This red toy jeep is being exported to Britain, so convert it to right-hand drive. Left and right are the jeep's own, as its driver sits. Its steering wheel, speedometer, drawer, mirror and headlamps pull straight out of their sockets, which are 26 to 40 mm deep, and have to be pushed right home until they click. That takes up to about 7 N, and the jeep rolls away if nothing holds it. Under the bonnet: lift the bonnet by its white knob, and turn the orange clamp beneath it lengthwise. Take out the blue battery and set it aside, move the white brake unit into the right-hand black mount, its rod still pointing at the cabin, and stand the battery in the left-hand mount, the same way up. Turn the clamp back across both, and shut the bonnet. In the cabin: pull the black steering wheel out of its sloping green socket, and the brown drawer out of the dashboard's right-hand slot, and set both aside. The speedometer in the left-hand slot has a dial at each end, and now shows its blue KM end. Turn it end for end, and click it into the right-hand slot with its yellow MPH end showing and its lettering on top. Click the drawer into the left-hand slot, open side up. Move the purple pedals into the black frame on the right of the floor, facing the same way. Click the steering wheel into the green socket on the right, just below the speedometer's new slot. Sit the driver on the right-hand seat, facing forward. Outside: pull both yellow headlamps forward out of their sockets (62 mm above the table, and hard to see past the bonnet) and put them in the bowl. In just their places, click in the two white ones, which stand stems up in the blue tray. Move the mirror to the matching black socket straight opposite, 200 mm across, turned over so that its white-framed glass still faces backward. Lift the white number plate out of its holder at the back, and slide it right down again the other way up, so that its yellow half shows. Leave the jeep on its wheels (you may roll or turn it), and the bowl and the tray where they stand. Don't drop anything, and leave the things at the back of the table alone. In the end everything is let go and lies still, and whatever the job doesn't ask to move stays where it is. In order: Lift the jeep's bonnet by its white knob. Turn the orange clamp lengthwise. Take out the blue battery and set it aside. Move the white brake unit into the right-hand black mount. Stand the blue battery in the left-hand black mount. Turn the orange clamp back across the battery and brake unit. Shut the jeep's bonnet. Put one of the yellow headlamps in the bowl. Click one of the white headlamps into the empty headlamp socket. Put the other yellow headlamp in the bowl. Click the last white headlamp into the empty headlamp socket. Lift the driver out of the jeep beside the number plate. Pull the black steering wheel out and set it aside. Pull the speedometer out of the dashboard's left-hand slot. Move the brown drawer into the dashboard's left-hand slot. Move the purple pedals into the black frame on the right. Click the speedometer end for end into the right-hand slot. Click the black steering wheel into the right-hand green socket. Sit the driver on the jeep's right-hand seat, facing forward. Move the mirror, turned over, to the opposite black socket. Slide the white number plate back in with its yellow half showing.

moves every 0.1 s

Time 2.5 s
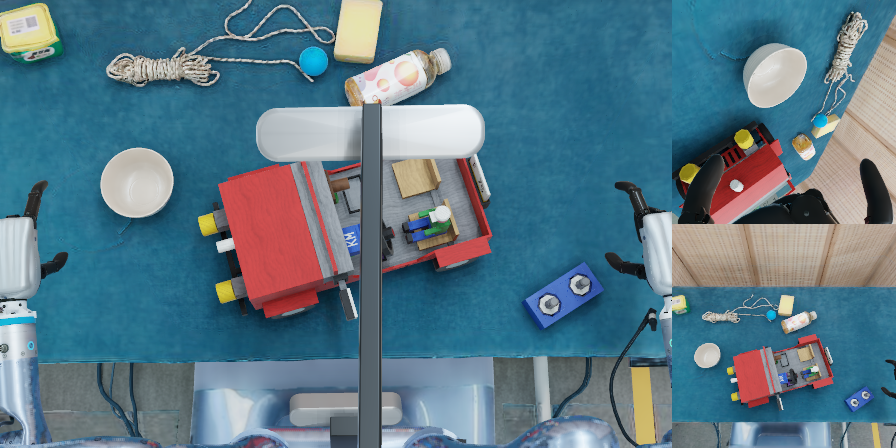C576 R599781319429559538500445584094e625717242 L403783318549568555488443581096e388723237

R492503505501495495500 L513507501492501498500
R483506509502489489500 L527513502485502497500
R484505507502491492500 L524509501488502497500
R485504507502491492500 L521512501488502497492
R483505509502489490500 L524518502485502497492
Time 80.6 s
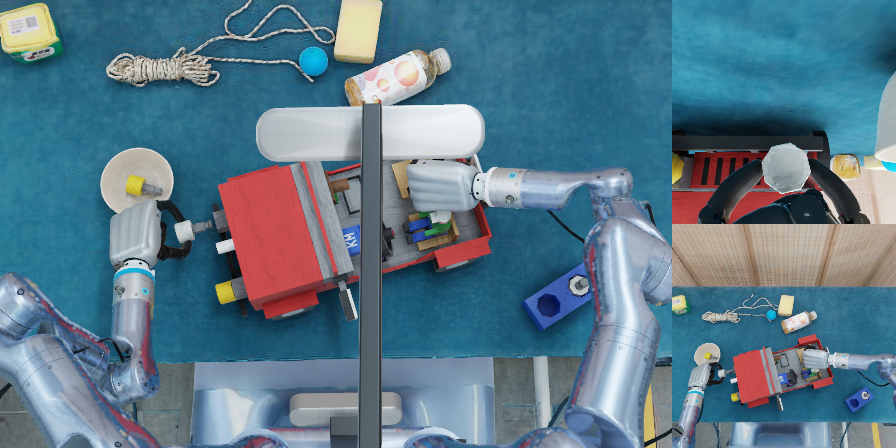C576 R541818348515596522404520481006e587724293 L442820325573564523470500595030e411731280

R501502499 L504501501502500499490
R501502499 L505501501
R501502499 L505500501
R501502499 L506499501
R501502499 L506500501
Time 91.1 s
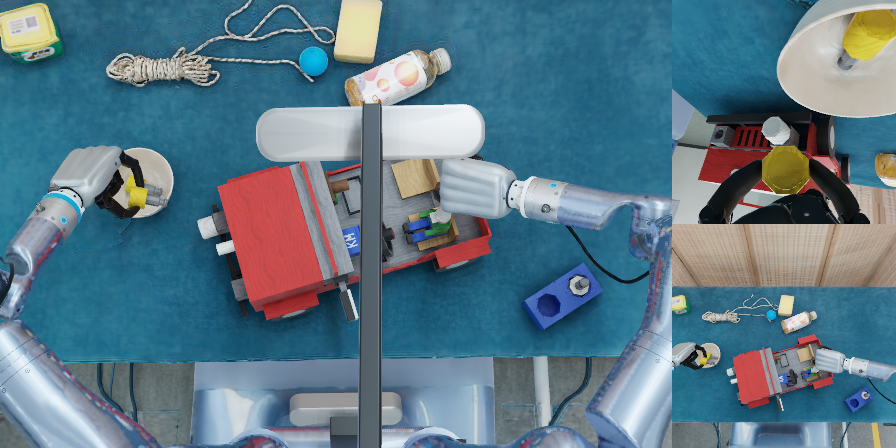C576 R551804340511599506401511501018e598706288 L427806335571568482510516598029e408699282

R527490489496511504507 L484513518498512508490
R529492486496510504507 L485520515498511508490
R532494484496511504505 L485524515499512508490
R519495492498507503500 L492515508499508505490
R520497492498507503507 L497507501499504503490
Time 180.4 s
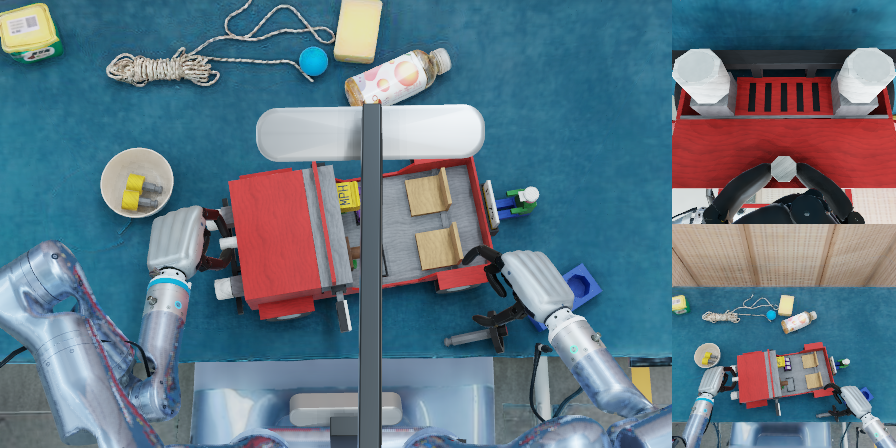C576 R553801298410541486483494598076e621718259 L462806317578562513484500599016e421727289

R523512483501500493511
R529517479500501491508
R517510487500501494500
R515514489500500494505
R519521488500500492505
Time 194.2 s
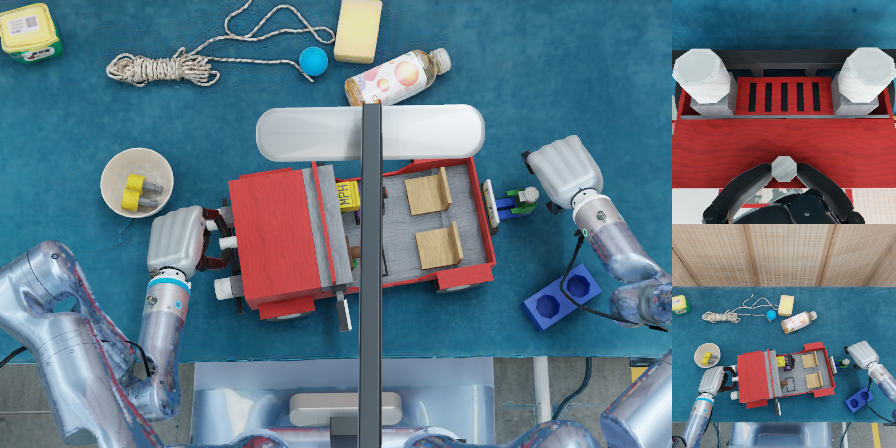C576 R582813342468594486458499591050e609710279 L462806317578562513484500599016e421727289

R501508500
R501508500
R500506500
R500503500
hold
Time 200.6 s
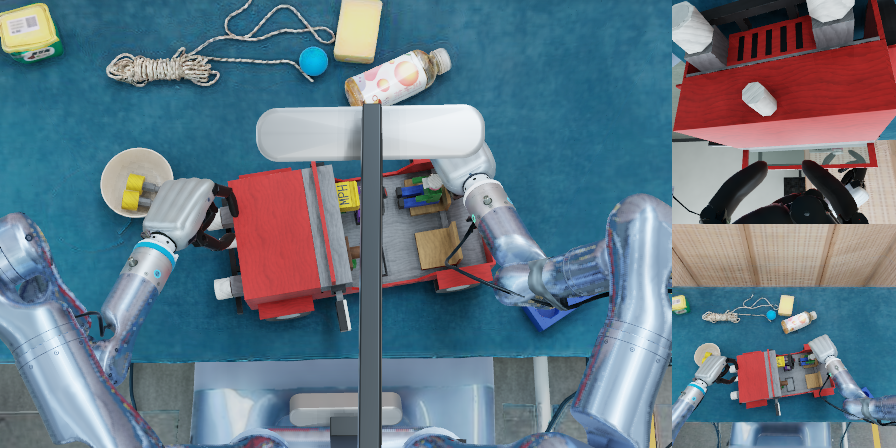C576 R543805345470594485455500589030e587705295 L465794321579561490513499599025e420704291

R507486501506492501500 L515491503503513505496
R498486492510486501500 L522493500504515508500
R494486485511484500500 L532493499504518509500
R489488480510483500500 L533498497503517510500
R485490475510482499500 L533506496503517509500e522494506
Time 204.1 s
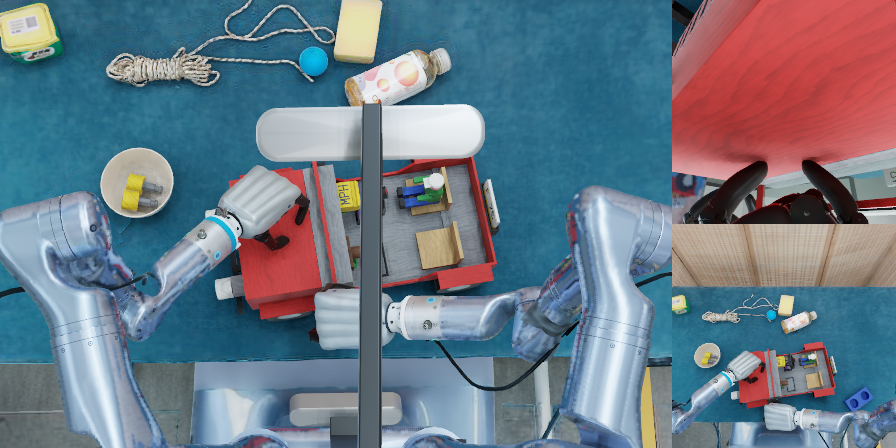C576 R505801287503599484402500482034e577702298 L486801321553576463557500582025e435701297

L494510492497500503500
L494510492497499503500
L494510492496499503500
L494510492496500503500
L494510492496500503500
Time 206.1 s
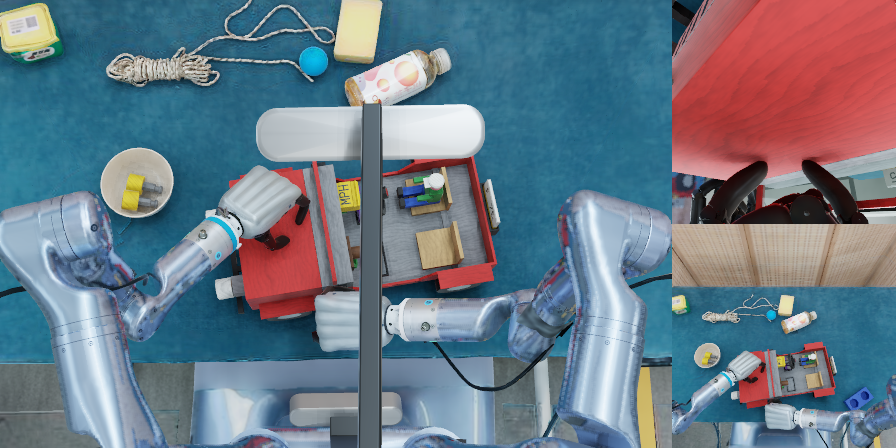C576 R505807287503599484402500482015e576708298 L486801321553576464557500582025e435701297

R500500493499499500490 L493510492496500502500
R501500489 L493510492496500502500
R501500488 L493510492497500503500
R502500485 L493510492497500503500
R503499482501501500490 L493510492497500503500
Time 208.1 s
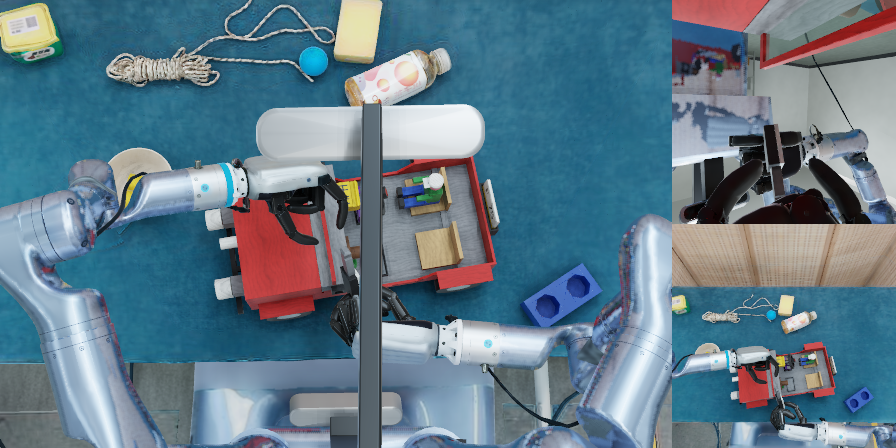C576 R509776294465572560410492457015e593714291 L499776315557523421581503559033e433696296

R498488517519497508490 L511486491489511489500
R498493515518497507490 L506493494494507493500
R497496514518497507490 L502499497499503498500
R496502512518498507490
R495505510516499507490
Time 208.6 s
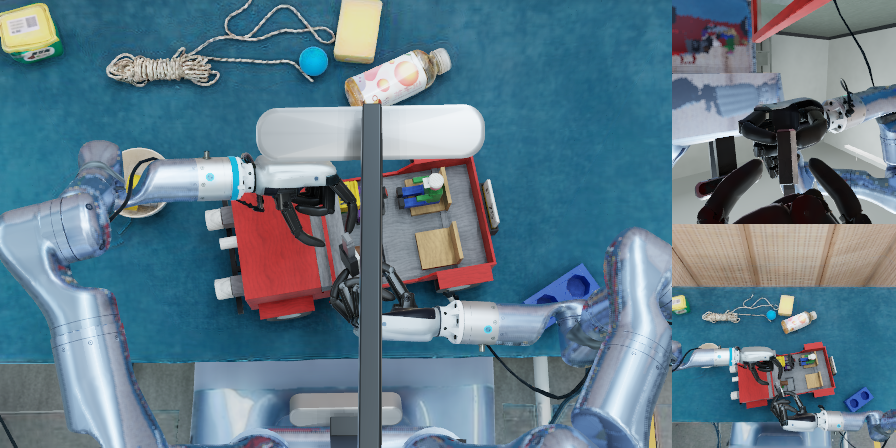C576 R508774302454541579413497450015e592726290 L501773313550510414586500551033e435703297

R496504505510499505490
R497504502507500503490
R498505501507500503490
R497506501506500503490
R497505501506500503490
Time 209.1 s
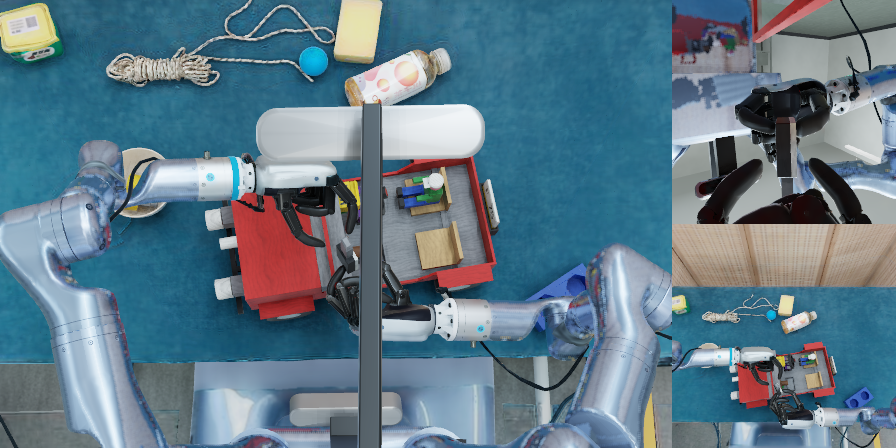C576 R506777304451527583414499450015e590735287 L502773312550510414586500551033e435703297

R497506502506500502490
R497505501506500502490
R498502500503500502490
hold
hold
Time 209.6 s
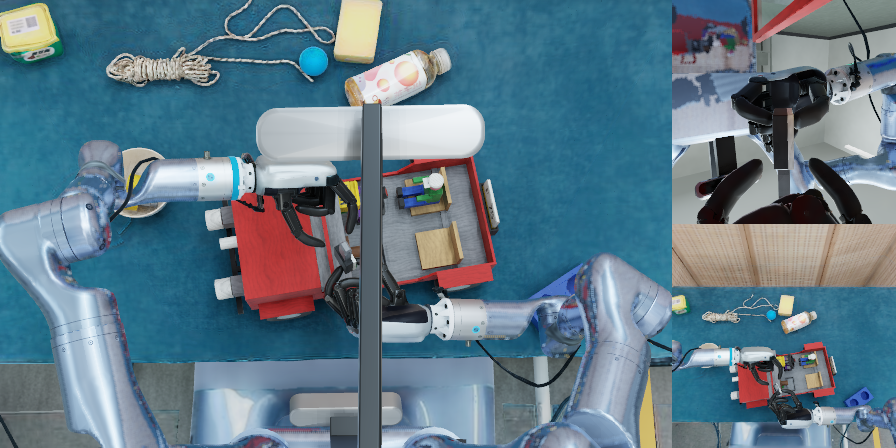C576 R506779304451521584414500449015e588740286 L502773312550510414586500551033e435703297

hold
hold
L504501492499501500500
L509502485497502500500
L509501485497502500500
L507500489
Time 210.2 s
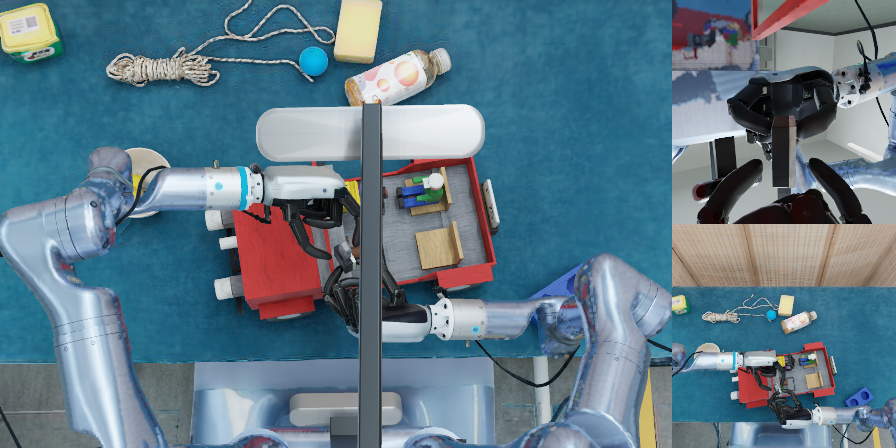C576 R506779304451521584414500449015e588740286 L504773308548508413587502549033e436702297

L504499495499501499464
L502499500500500499464
L501500500500500500488
L501500500500500500490
L501500500500500500490
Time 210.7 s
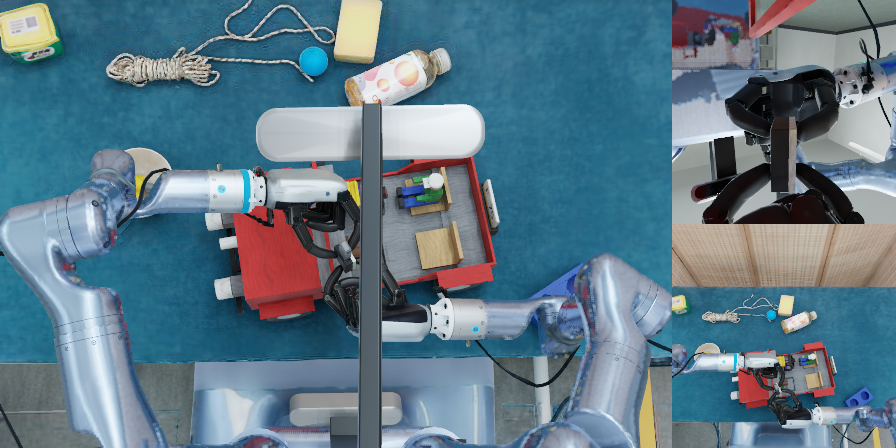C576 R506779304451521584414500450015e588740286 L505773307548508413588502548015e436702297

L500500500500500500490
R500500500500500500520
R500500500500500500520
R500500500500500500513
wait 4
R506499489 L498500505
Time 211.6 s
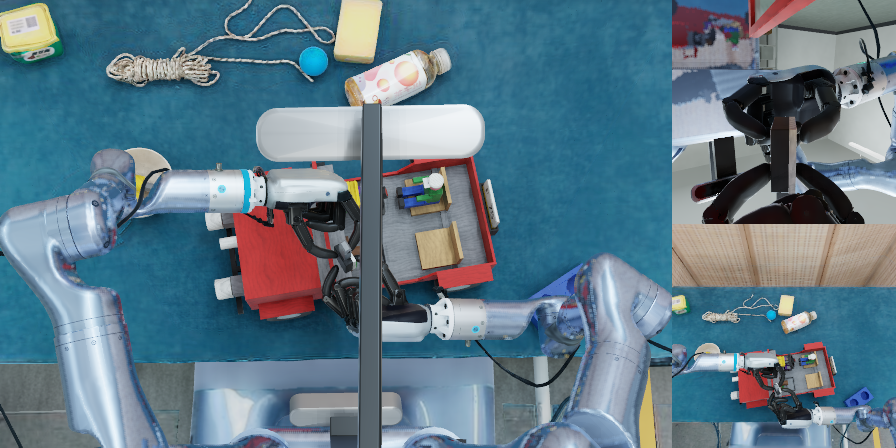C576 R506779303451521585414499450024e588740285 L505773307548507413588502548015e437702298

R512499478 L495500509
R512505485493503500500 L495501518508501502490
R508509499486507502500 L495501524515502505490
R507510506483509502500 L496500528518503506490
R507510506483509502500 L496500529519503507490
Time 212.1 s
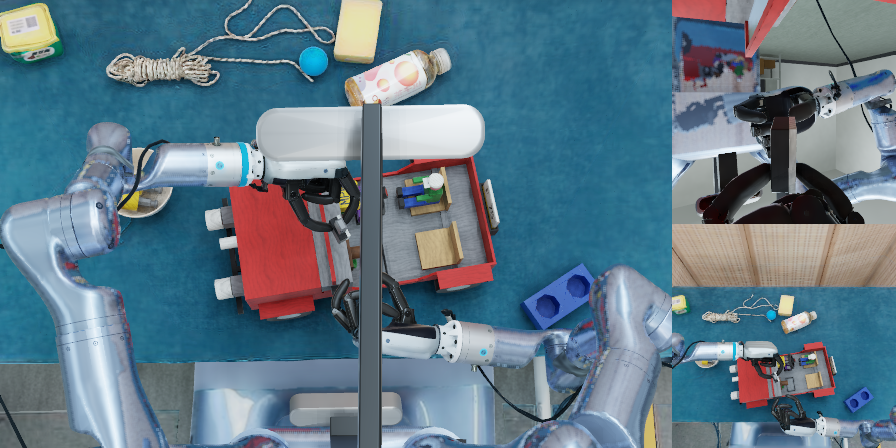C576 R510781300456533584410490457024e592741282 L503773316545524414589499546015e438700298

R508509507483509502500 L496503528519503507490
R510509509483509502500 L496503528518502507490
R511509509483509502500 L496506529518502507490
R511509510483510502500 L496506529518502506490
R511509510483510502500 L496507529518502506490
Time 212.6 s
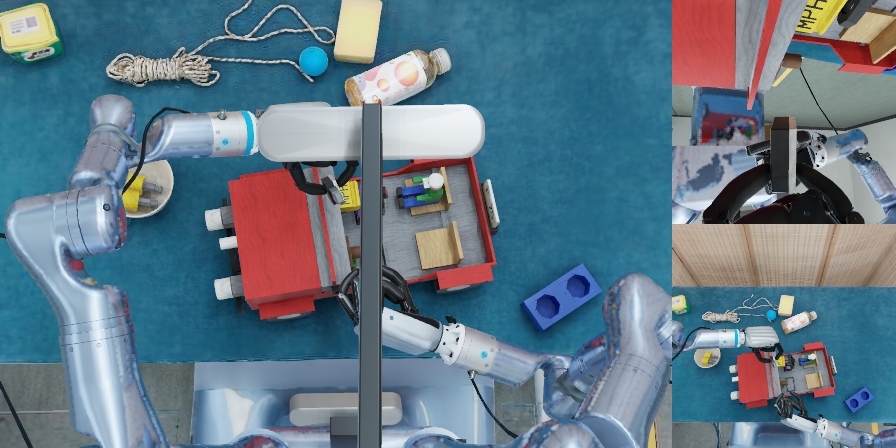C576 R514785303467559574406474479024e596741280 L501776332535559427592495540015e441697297

R512509511483510502500 L497509528518502506490
R512509511484510502500 L498510528518502506490
R512509512484509502500 L498512527517502506490
R512510512483509502500 L498513527517503506490
R512510512484510502500 L498514527518503506490
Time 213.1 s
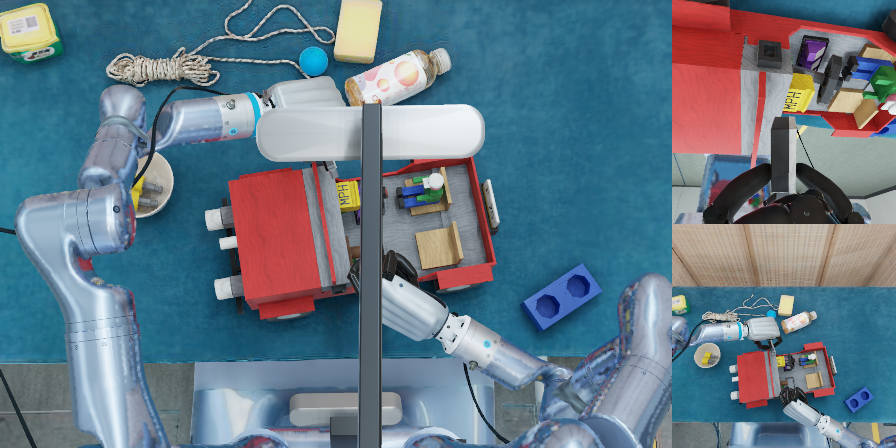C576 R518789308475578558406467503024e600739279 L498782346523583449594495533015e442699298

R511511511484510502500 L499516527518502506490
R512512511483510501500 L498518527517501506490
R512513511484511501496 L497520526517502506490
R511513511484511502500e506494498 L497521526517502505490e497521501
R510515510483510502500 L498522526516502505490e497525501
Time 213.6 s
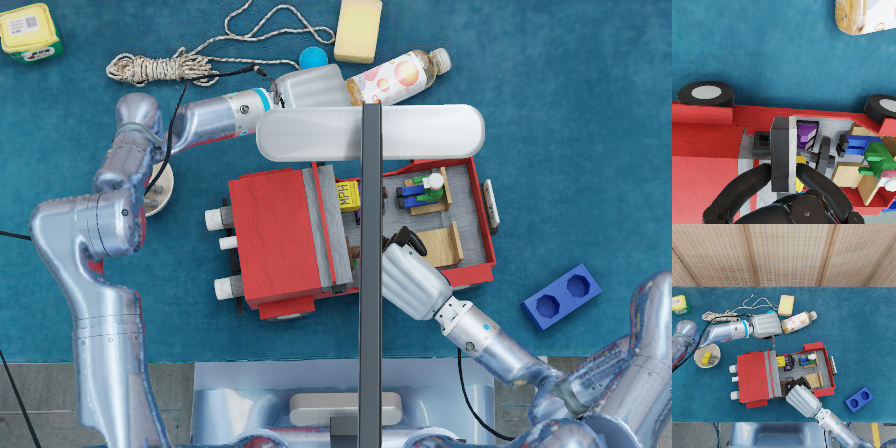C576 R523795313480591536410469529024e602736279 L497792360510597478596496527015e443706299

R510516510484510501500 L497524526516502506490
R509518509484511501500 L498515515510501503490
R508518508484511501500 L500506503
R508520507484511501500
R507521507484511502500
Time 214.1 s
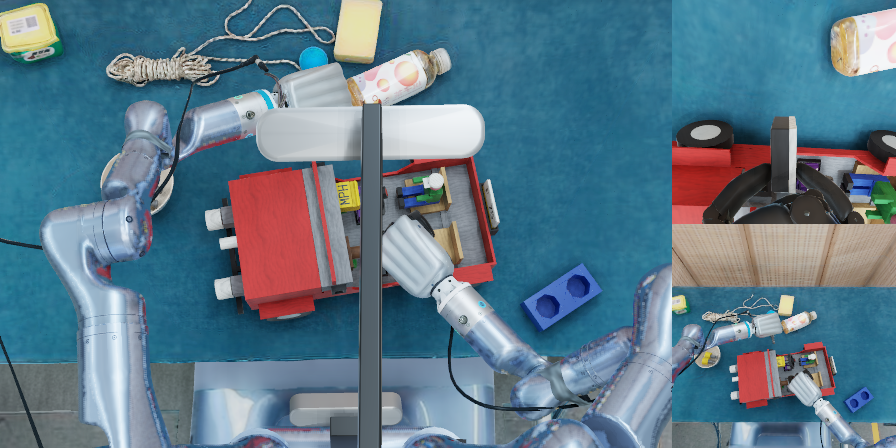C576 R526805317483598512418479553024e601734280 L496797365506599490597497525015e443712299

R505524505484511502500
R503525504484511501500
R501528502484512501500
R501529502485512501500
R500518500490507501500
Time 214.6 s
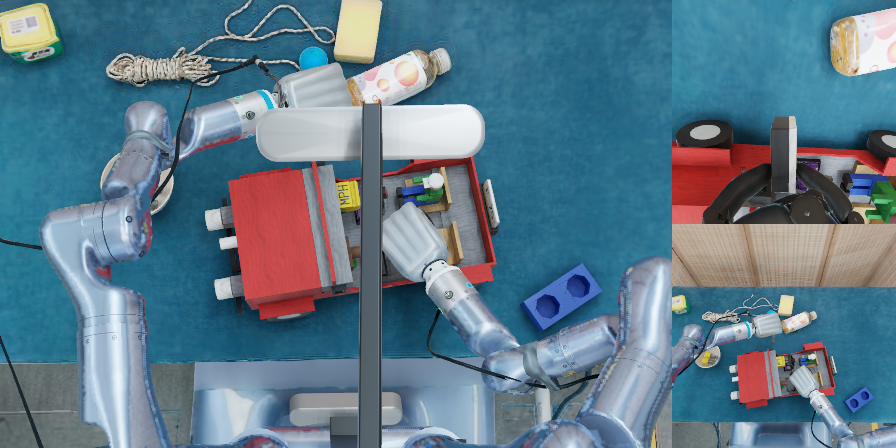C576 R528817319481598490431494572024e597736282 L497797365506599490597497525015e443712299

R500515500493505500500
R500517501494504500500
R500518500494504501500
R500510500497503500500
R500508500
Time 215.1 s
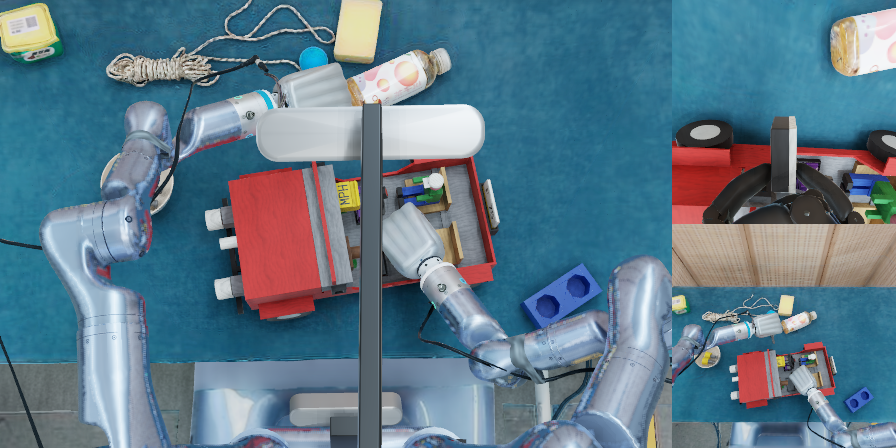C576 R527824319480597483435500576024e594738283 L496797365506599490597497526015e443712299

R500508501
R501506500
R501505497
R502506496498500500500
R503505497
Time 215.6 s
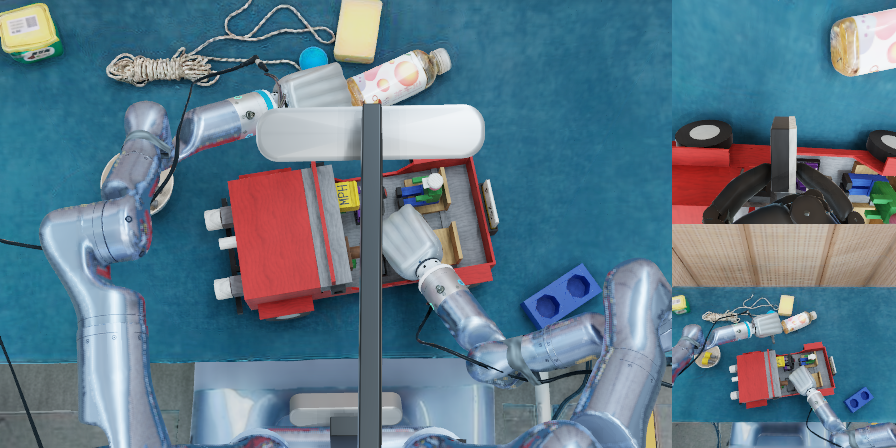C576 R527826319480596483435500576024e594740282 L496797365506599490597497526015e443712299

R504507495
R506509493497500498500
R506510492497500498500
R506510493497500498500
R506509493497501498500
R506509493496501498500
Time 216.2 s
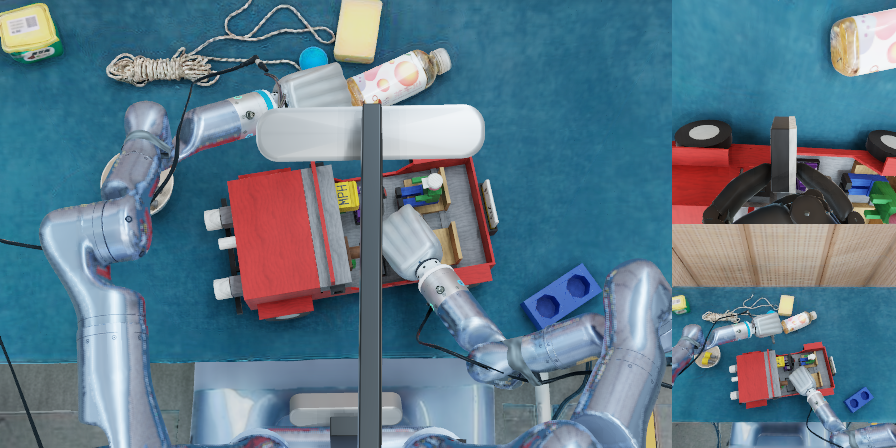C576 R527826319480597484435499576024e594740282 L496797365506599490597497526015e443712299

R506509493496501499500
R506509493496500499500
R506509493497500498500
R506509493497500498500
R505509492497500498500
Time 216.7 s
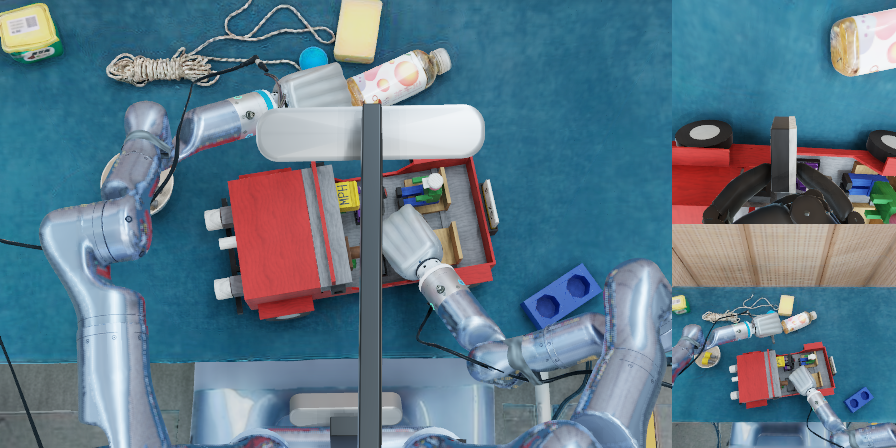C576 R527826319480597483435499576024e594740282 L496797365506599490597497526015e443712299

R505509492497501499500
R505509493497501499500 L497509500505502503490
R505509493496500499500 L495516500508504504490
R505509493496500498500 L496519496506504503490
R505509493497500498500 L498510497504502502490
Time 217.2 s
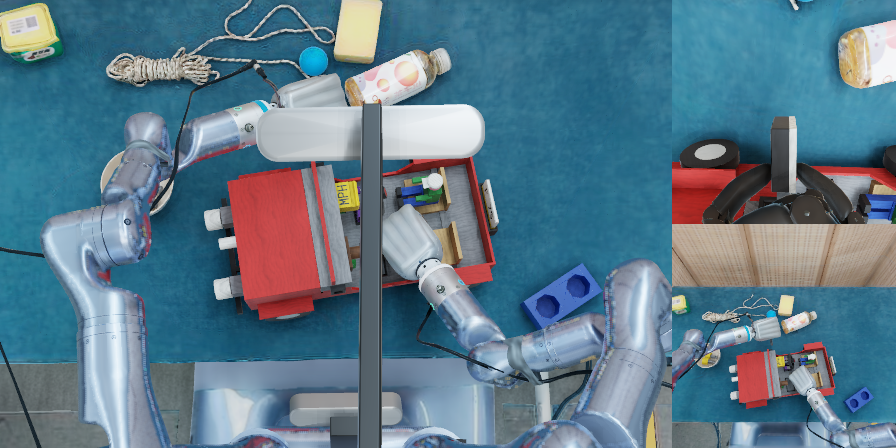C576 R527826319480596483435499576024e594740282 L494802365501600499598499521015e442715299

R506509493497501498500 L499507497503502502490
R506509493497501499500 L497507497504502502490
R506509493496500499500 L497508496504502502490
R506509493496500498500 L498508495502502501490
R505509493497500498500 L498507496503502501490
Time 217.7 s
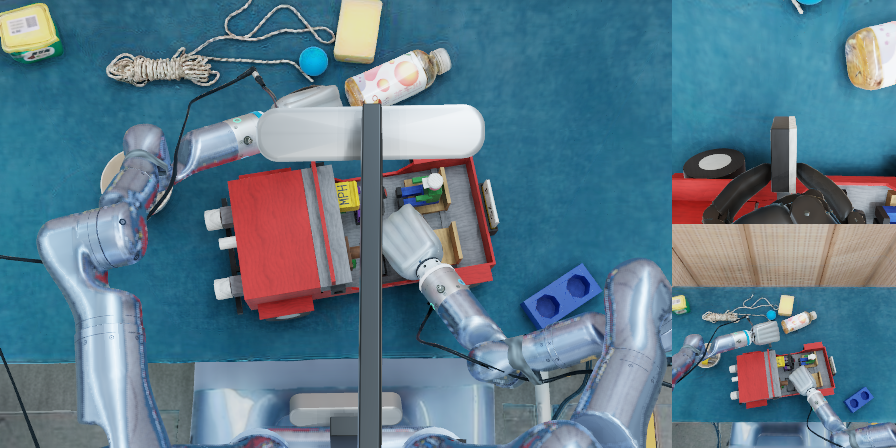C576 R527826319480596483435500576024e594740282 L493804364498600506598501518015e441717298

R505509492497501498500 L498508496504502501490
R506509492497501499500 L499508495502501501490
R506509493496501499500 L500505497
R505509493496500498500 L501502498
R505509493497500498500
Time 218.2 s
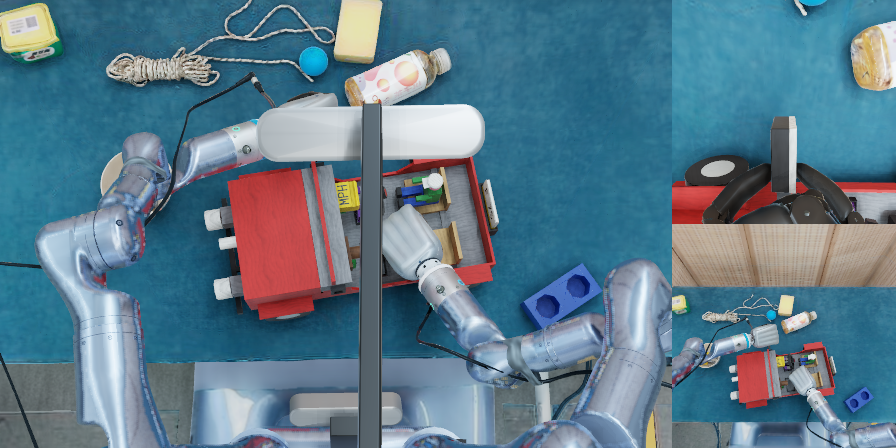C576 R527826319480597483435500576024e594740282 L492806363496600509599502517015e440718298

R506509493497500499500
R506509493497500499500
R506509493497500498500
R506509493497500498500
R506509492496500498500
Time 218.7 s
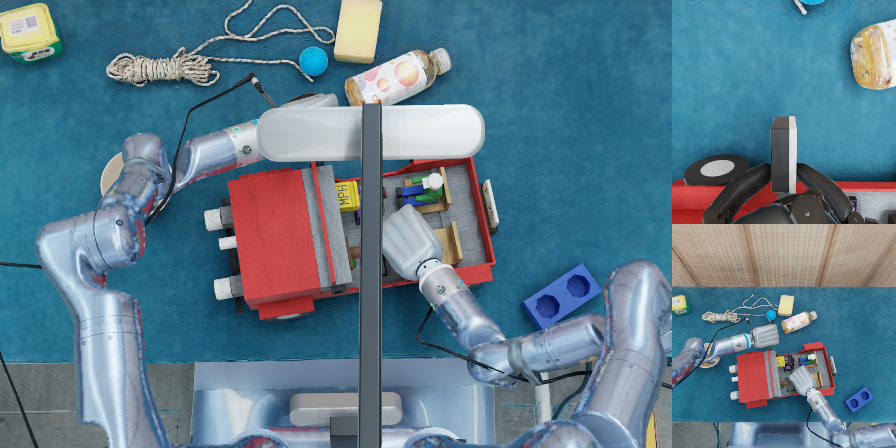C576 R527826319479596484435499576024e594740282 L492807363496600509599502517015e440718298

R505509492496500498500 L501501498
R505509493497500498500 L501501497
R505509493497501499500 L501501497500500499490
R505509492497501499500 L500500498
R506509492496500498500 L500500497
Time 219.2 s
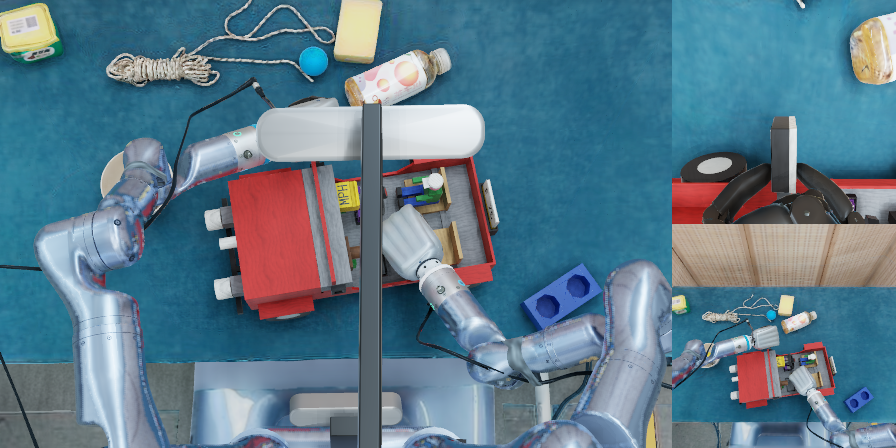C576 R527826319479597484435499576024e594740282 L493807362497600509599502516015e439718298

R505509493496500498500 L501500495
R505509493496500498500 L500499496
R505509492497501499500 L500499495
R506509492497501499500 L500500493
R505509493497500499500 L501500492
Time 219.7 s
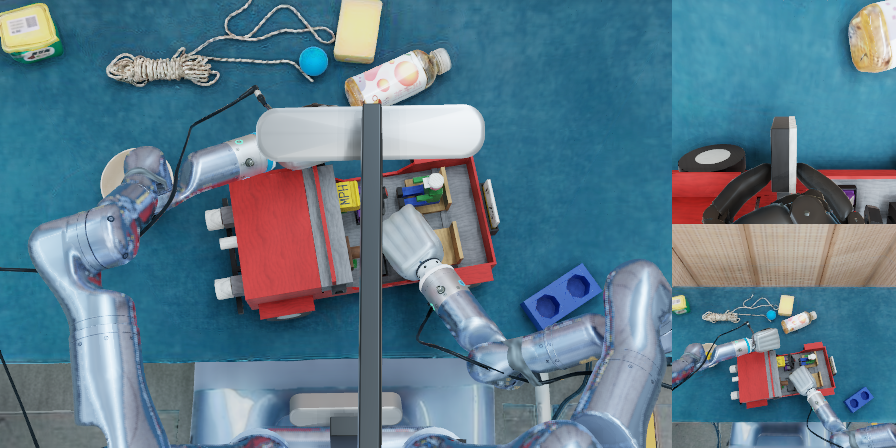C576 R527826319479597484435499576024e594740282 L493807358497600509599501516015e438716298

R505509493496500498500 L500500495
R505509492496500498500 L500500495
R505509492496500498500 L501500493
R505509493497500499500 L501500493
R505509493497500499500 L500500493
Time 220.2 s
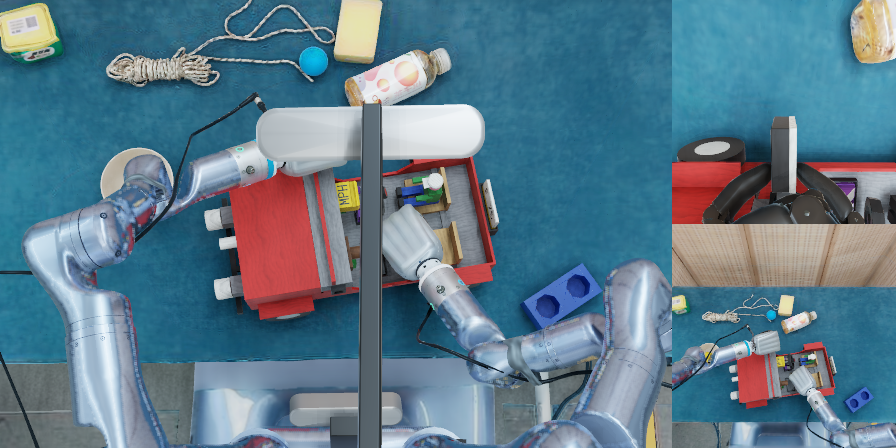C576 R527826319480596483435499576024e594740282 L494807356497600510599501517015e437715298

R505509492497500499500 L501500492
R505509492496500498500 L500500494
R505509493496500498500 L500500494
R506509493496501498500 L501500492
R506509493497501499500 L502500492
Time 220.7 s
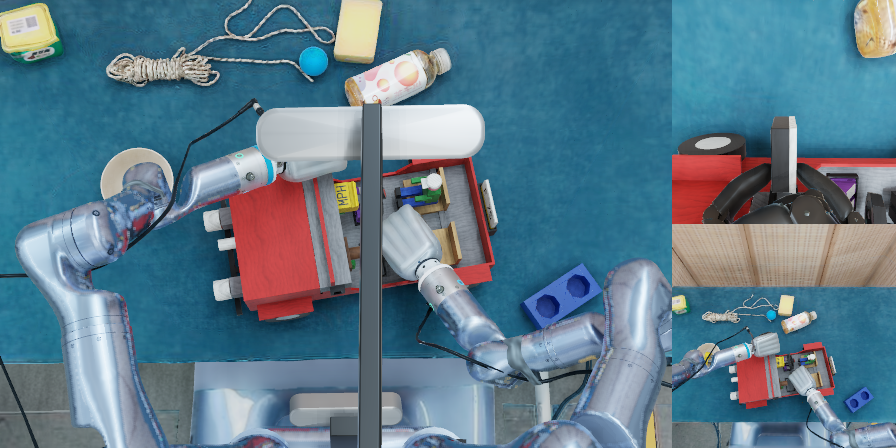C576 R527826318480596483435500576024e594740282 L493807354496599510598502517015e436714298

R507509493497501499500 L503501490
R507509493497501498500 L500500500500500500490
R507509494497501498500 L500500500
R507509494497501498500
R506509494497501498500
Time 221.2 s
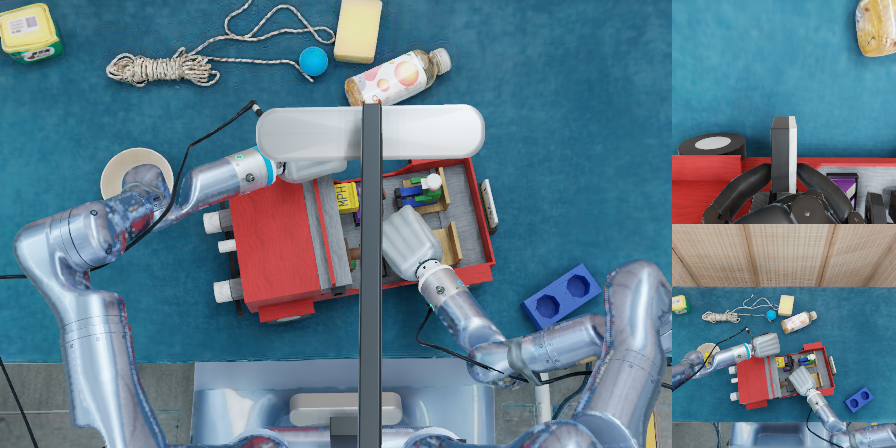C576 R527826318479596483435499576024e594740282 L493807354496599510598502518015e435713297

R506509494497501498500
R507509494497500498500
R507509494497500498500
R507509494497500498500
R507509494497501498500
R507509494497501498500
R505505498498500499500 L500500499500500500519
R503500502500500499500 L500500499500500500519
R504487503501498499500 L500500500500500500513
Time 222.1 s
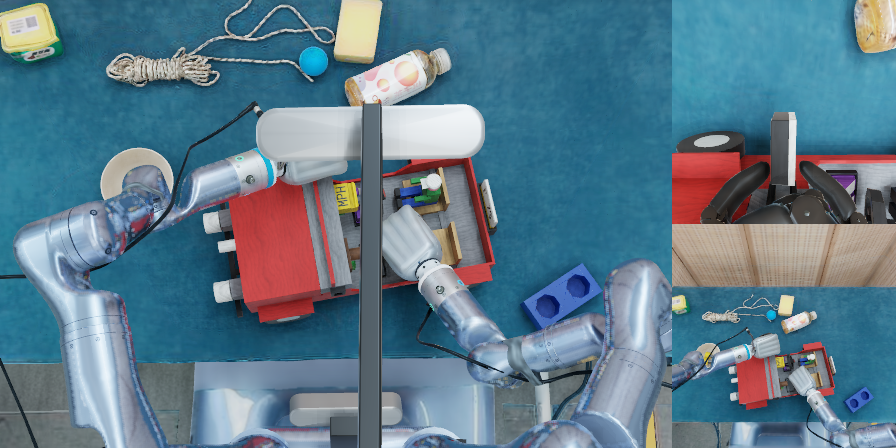C576 R527825318480596483434500575024e595739282 L493807353496599510599502517022e435712297

R506473503502495500500 L499500502500499500505
R510473505504491500500 L501485501499498500500
R514479506505488499500 L504470500497497499500
R515486504504488498500 L506464502498497498500
R516486506504489498500 L509467498495495498500
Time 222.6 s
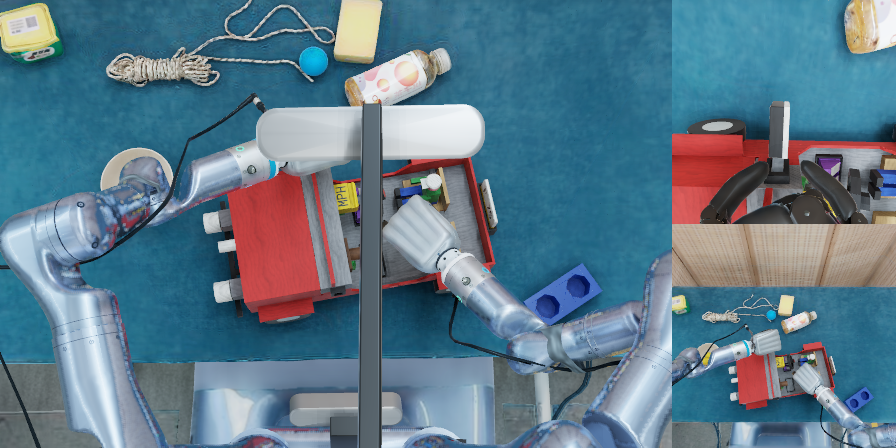C576 R531814320482597485423495563024e602726283 L495797353498600506598501521023e435703297

R518486507504489497500 L514469492492493497500
R521485508505489496500 L518466491492492496500
R514490505503492497500 L511478494495494498500
R516490506503491497500 L514481493494493498500
R520487508504489497500 L519480488491491497500
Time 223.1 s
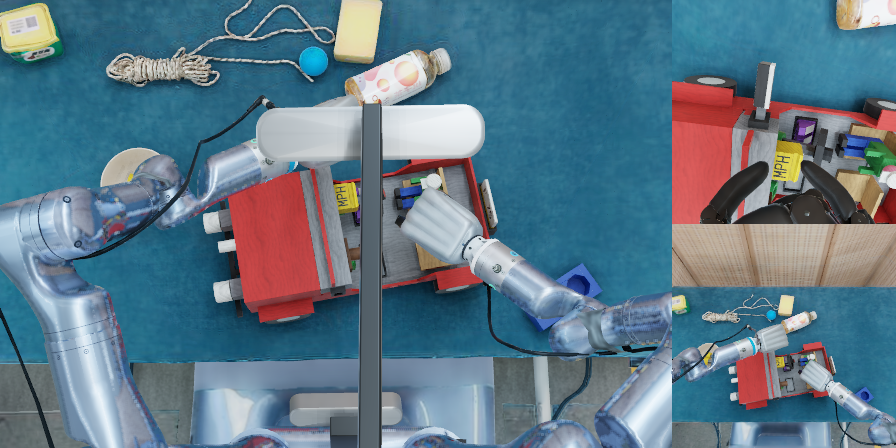C576 R538808323487598488413494549024e607714281 L502785348503600493594500533023e437690295

R524485511505488495500 L524475487492491495500
R524486509505487494506 L524482484491490496500
R526486511506485494506 L527489481490489495500
R522489509505488495500 L524492483492491496500
R519491509504487495505 L523501483492490496500
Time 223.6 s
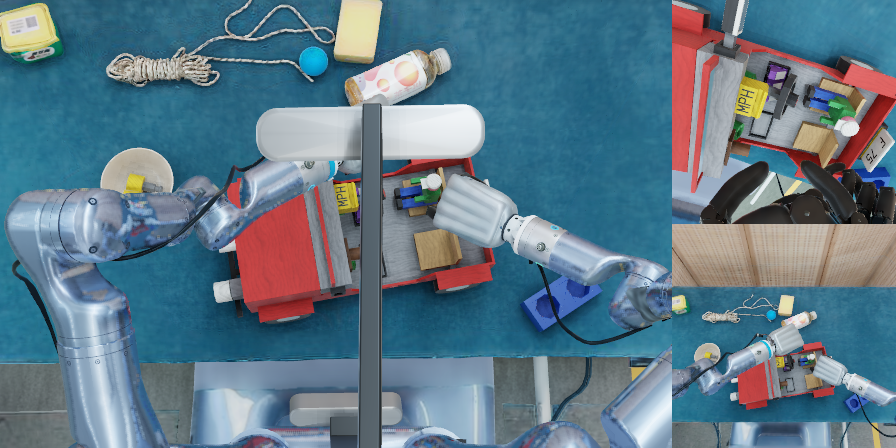C576 R549801328496600493404498529024e607703281 L515777341513597480587498549023e446682293

R520492509503486495505 L525510480491489495500
R520494509504488495500 L523512481491491496500
R515498506503489496500 L519517483492491496496
R515502505503488496500 L519523484493490495500
R514503505503487495500 L520528480492491495500
